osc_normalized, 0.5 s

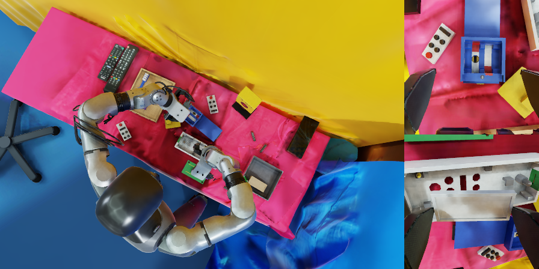R 256 -31 69, 2 26 -97, -13 96 26, 71. L 328 117 94, 22 -50 -84, -96 3 -27, 81. Camera 184 -74 1131, 11 8 -99, 62 -78 0

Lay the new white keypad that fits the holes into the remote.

[-0.007, -0.004, -0.041, -0.177, -0.022, 0.021, 0.24, 0.000, 0.000, 0.000, 0.000, 0.000, 0.000, -1.00]
